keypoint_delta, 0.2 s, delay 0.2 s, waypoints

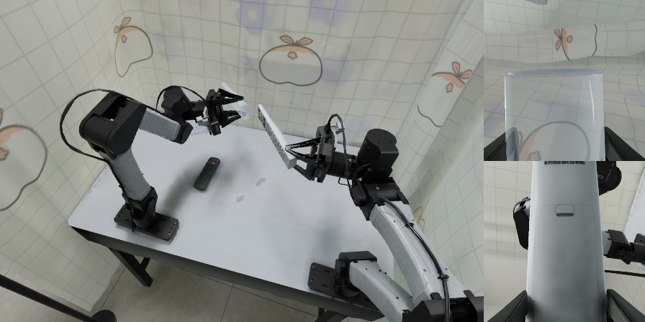R 118 485 426, -95 2 30, 7 98 18, 47. L -3 517 641, 98 -18 -8, 16 97 -15, 51. Camera 812, 0 77 64, 100 -1 0

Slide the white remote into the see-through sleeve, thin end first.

R488518523502546501495458482 L500500502493461502507540490
